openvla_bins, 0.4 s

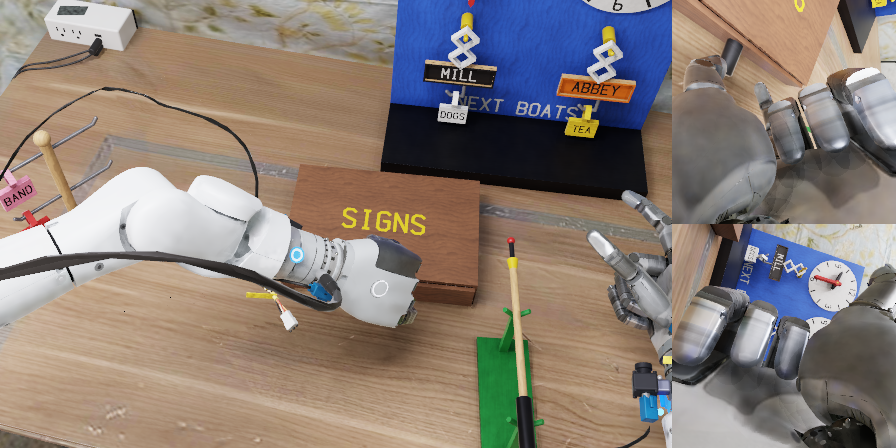R 298 4 867, -77 -58 27, -57 42 -71, 95, tips -58 -109 233, -55 -224 231, -15 -140 134, 6 -140 130, 26 -146 123. L 49 88 959, 8 -1 100, 99 10 -8, 36, tips -43 148 225, -44 196 227, -16 156 126, 5 157 121, 24 162 112. Camera 883, 0 -60 -80

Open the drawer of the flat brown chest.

128 128 128 128 128 128 255 128 128 128 128 128 128 128 128 128 128 128 128 128 128 128 129 130 138 128 128 128 97 128 128 128 128 128 128 128 128 128 128 128 128 128 128 128
